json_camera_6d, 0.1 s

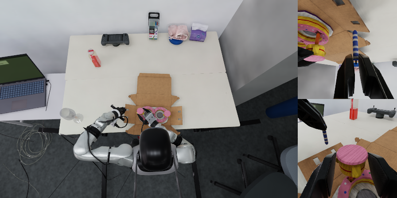R -48 81 942, -71 -61 35, 70 -68 24, 42. L -150 61 931, 38 -26 89, -81 -55 18, 7. Camera 1016, 0 -31 -95
{"right": {"position": [-0.048, 0.081, 0.942], "rotation": [-0.089, -0.413, -0.906, 0.697, -0.676, 0.240], "gripper": 0.042}, "left": {"position": [-0.150, 0.061, 0.931], "rotation": [-0.446, 0.791, 0.419, -0.811, -0.555, 0.184], "gripper": 0.007}}

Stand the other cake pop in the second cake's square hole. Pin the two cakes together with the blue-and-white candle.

{"right": {"position": [-0.047, 0.084, 0.952], "rotation": [-0.091, -0.415, -0.905, 0.696, -0.677, 0.241], "gripper": 0.000}, "left": {"position": [-0.150, 0.061, 0.931], "rotation": [-0.446, 0.790, 0.420, -0.811, -0.555, 0.184], "gripper": 0.000}}
